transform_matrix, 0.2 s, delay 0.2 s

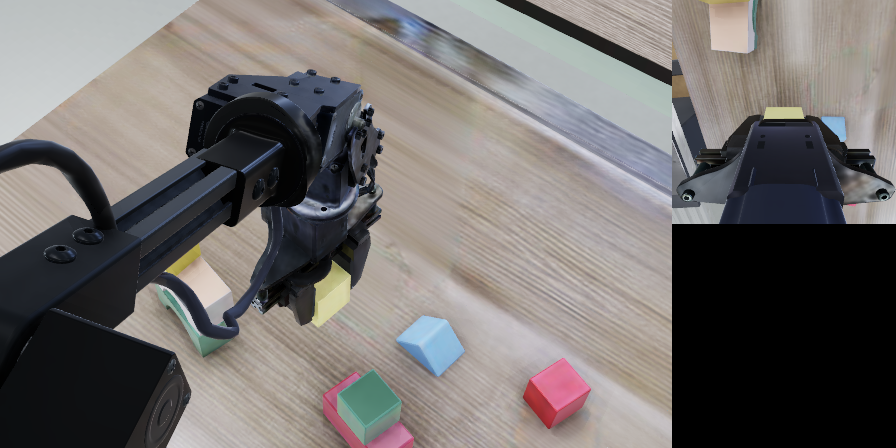R 231 72 97, -2 1 -100, 99 -12 -2, 29. Camera -4 -127 603, 45 36 -82, 62 -79 0
matrix: 0.120 0.993 -0.019 0.231 0.993 -0.120 0.006 0.072 0.004 -0.020 -1.000 0.097; gripper: 0.029

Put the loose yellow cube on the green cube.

matrix: 0.232 0.973 -0.005 0.210 0.973 -0.232 0.011 0.023 0.009 -0.007 -1.000 0.096; gripper: 0.018
